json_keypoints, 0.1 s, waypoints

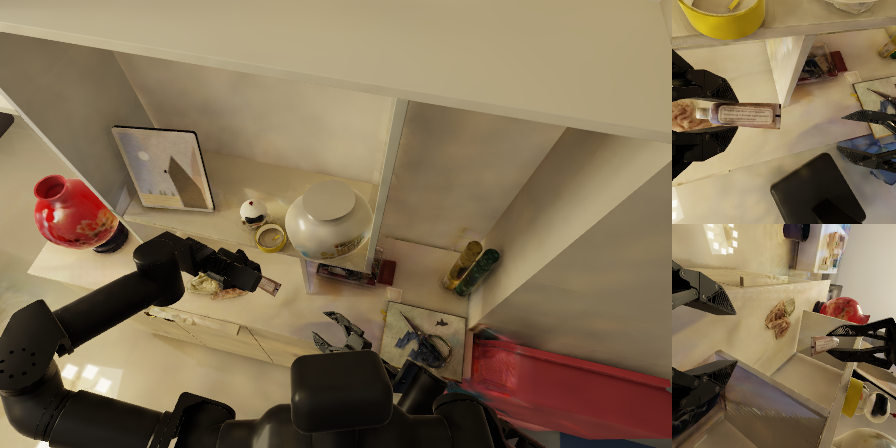R 308 34 152, 64 68 -36, 77 -54 33, 59. L 413 219 251, 16 -31 -94, -85 44 -28, 30. Camera 12 -1 1268, 49 -1 -87, -2 -100 0
{"right": {"points": [231.8, -47.9, 195.3, 277.6, 55.3, 138.6, 338.6, 12.4, 164.9]}, "left": {"points": [394.2, 255.3, 363.2, 391.4, 229.6, 243.3, 434.5, 207.5, 257.7]}}

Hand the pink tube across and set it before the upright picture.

{"right": {"points": [227.4, -55.3, 195.7, 273.2, 47.7, 138.4, 334.7, 4.2, 165.1]}, "left": {"points": [403.7, 285.6, 382.9, 408.1, 256.0, 265.3, 438.7, 240.8, 275.7]}}
